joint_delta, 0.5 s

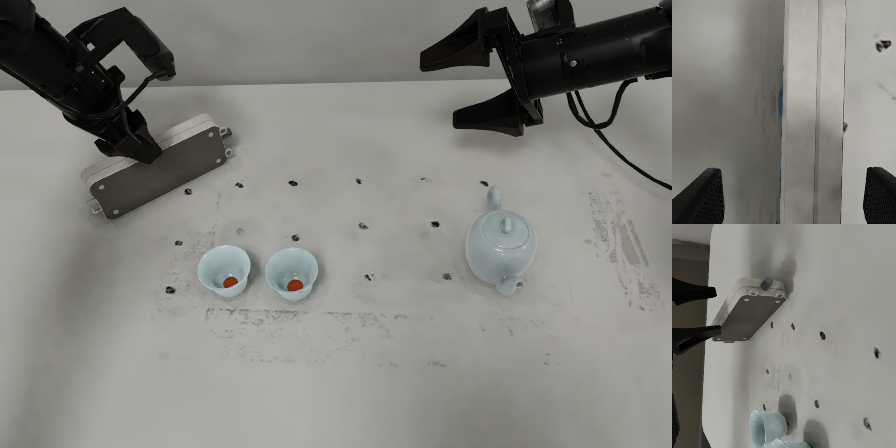R joints -2 135 -105 70 68 -34, 512 -123 147, 20 87 -45, 12 -48 -87, 100. L joints -1 132 -111 -19 61 60, 514 228 89, 21 -29 -93, -81 -59 1, 60. Camera 68 1 533, 58 0 -82, -2 -100 -1

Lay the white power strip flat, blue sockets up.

L488523513516477507493
